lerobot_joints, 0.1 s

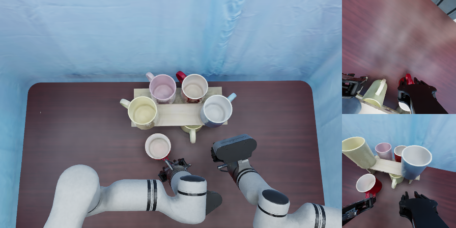R joints 28 84 -144 -121 -162 -73 247, 323 -165 105, 48 12 -87, 26 -97 0, 28. L joints -82 -120 144 72 124 88 -125, 266 -8 80, 19 12 -97, -51 86 0, 32. Camera 255 -8 983, 19 -1 -98, -5 -100 0
{"right_j1.pos": 28.1, "right_j2.pos": 84.4, "right_j3.pos": -144.2, "right_j4.pos": -121.5, "right_j5.pos": -161.6, "right_j6.pos": -73.2, "right_j7.pos": 247.5, "right_grip.pos": 44, "left_j1.pos": -82.3, "left_j2.pos": -120.3, "left_j3.pos": 144.0, "left_j4.pos": 72.4, "left_j5.pos": 124.3, "left_j6.pos": 87.5, "left_j7.pos": -125.4, "left_grip.pos": 52}

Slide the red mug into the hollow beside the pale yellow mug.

{"right_j1.pos": 28.1, "right_j2.pos": 84.4, "right_j3.pos": -144.2, "right_j4.pos": -121.5, "right_j5.pos": -161.6, "right_j6.pos": -73.2, "right_j7.pos": 247.5, "right_grip.pos": 46, "left_j1.pos": -83.9, "left_j2.pos": -119.4, "left_j3.pos": 147.3, "left_j4.pos": 71.3, "left_j5.pos": 121.4, "left_j6.pos": 83.9, "left_j7.pos": -126.2, "left_grip.pos": 53}
